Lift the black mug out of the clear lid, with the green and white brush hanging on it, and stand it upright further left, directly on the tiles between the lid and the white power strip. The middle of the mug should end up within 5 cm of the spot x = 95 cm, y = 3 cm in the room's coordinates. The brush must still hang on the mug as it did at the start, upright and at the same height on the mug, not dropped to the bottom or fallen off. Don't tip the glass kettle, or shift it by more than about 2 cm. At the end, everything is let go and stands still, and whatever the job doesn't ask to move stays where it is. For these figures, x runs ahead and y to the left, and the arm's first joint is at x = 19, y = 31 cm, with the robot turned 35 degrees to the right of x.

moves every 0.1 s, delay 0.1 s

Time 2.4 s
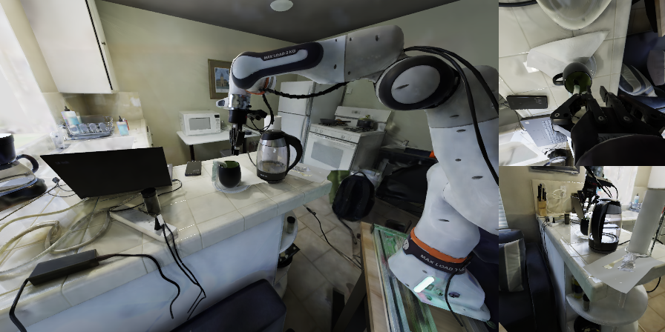C525 R487562407493597478538483409028e596496361

R496493499498498502500
R497496499498499502500
R498499501
hold
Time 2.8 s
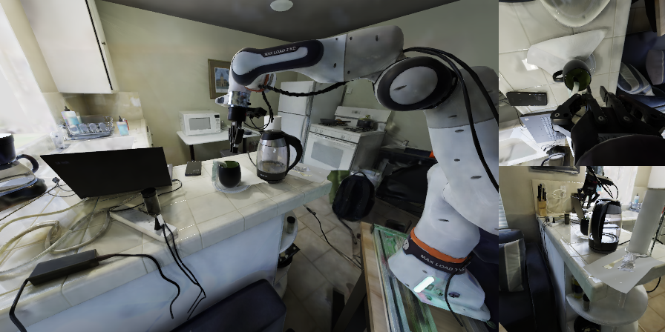C525 R486560406492597477540482410028e595496361

hold
hold
hold
hold
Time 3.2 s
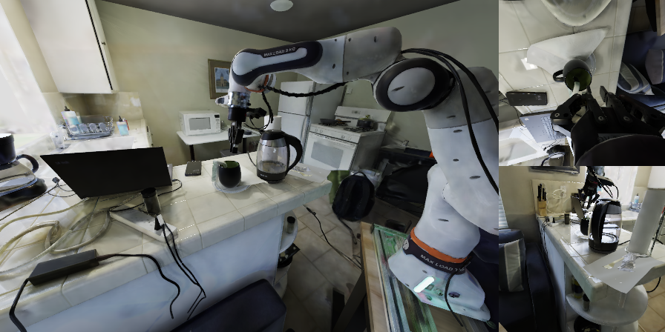C525 R486561407491597476540482410028e595497362

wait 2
R501507499
R502515498
R502529497
R501541495
R501536496
R500535494
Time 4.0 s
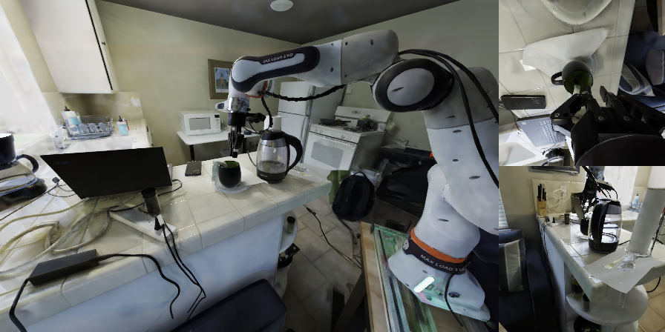C525 R486567406492597476540481410028e595497362

R500530493
R500527492
R500524492
R500517494
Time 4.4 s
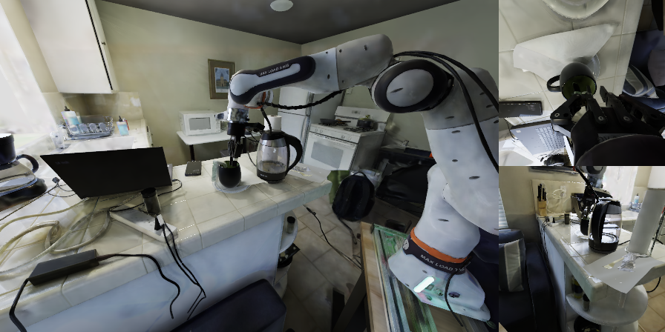C525 R485576405493597475540480410028e594497362

R500515495
R500513496
R500513496
R500514495
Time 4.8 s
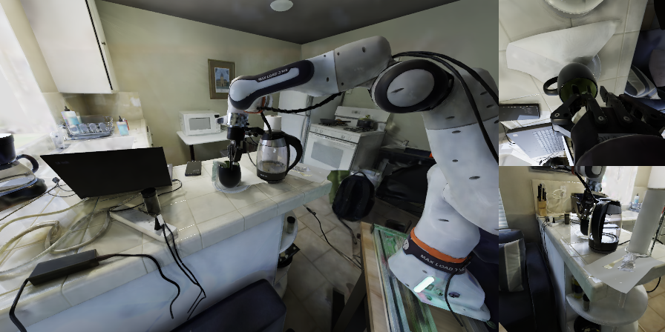C525 R485579404493597475540480410028e594497361

R500514495
R500514495
R500512496
R500509497
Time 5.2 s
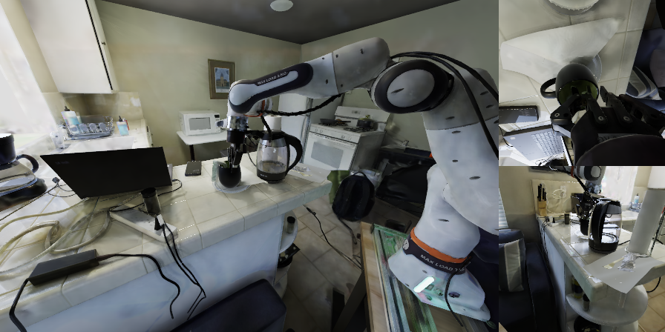C525 R485582403493597475540480410028e594498361

R500507498
R501505498
R501504498
R501504498
R501504498
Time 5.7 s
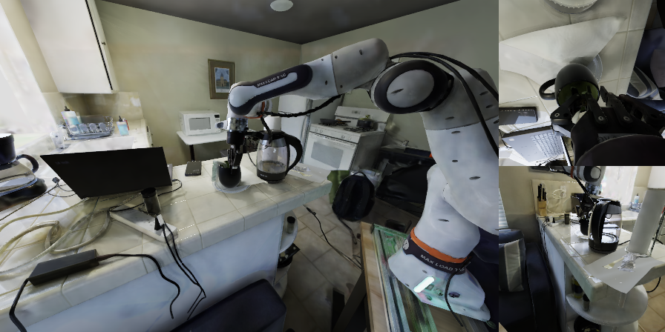C525 R485584403492597475540480410028e593498361

R502503497
R503501497
R503498498
R504496499
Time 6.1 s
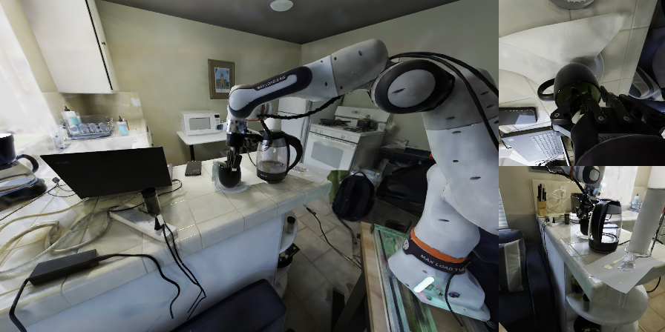C525 R484585402492597476540481410028e593498361

R503496500
R502497501
hold
hold
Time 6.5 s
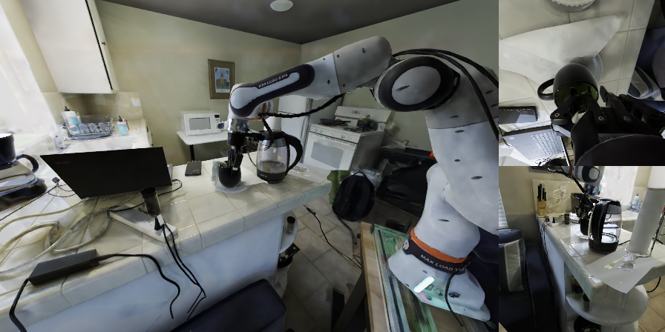C525 R485584402491597476540482410028e595496360

hold
hold
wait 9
R499501501500500500472
R499501501500500500472
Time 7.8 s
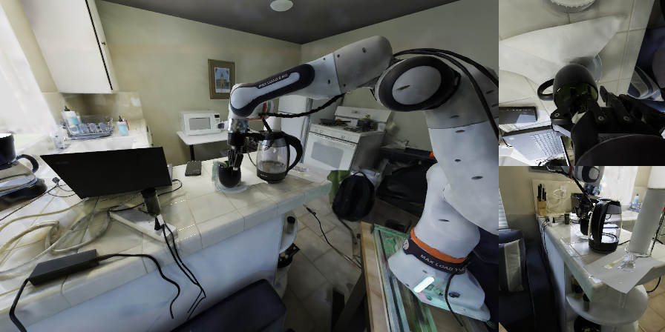C525 R486584402491597476540482410026e595496360

R499500501500500500476
R499500501500500500486
R499500501500500500493
R499500501500499500493
